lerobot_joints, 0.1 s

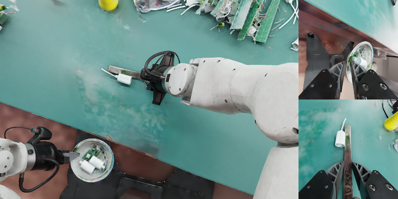R joints -162 88 114 -93 89 -6 0, 416 53 18, 20 50 -84, 97 1 23, 20. L joints 143 17 -63 -124 -112 -12 -9, 130 219 -25, 23 -55 -81, 6 -82 57, 9. Camera 155 -13 866, 22 6 -97, 25 -97 0
{"right_j1.pos": -162.1, "right_j2.pos": 88.2, "right_j3.pos": 114.1, "right_j4.pos": -92.9, "right_j5.pos": 89.0, "right_j6.pos": -6.0, "right_j7.pos": -0.1, "right_grip.pos": 25, "left_j1.pos": 143.4, "left_j2.pos": 16.9, "left_j3.pos": -63.4, "left_j4.pos": -123.8, "left_j5.pos": -111.8, "left_j6.pos": -11.6, "left_j7.pos": -8.7, "left_grip.pos": 11}

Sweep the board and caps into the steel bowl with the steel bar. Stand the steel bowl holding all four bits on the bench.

{"right_j1.pos": -160.9, "right_j2.pos": 86.4, "right_j3.pos": 116.2, "right_j4.pos": -99.2, "right_j5.pos": 95.8, "right_j6.pos": -2.5, "right_j7.pos": -3.6, "right_grip.pos": 0, "left_j1.pos": 143.4, "left_j2.pos": 16.9, "left_j3.pos": -63.4, "left_j4.pos": -123.8, "left_j5.pos": -111.8, "left_j6.pos": -11.6, "left_j7.pos": -8.7, "left_grip.pos": 0}
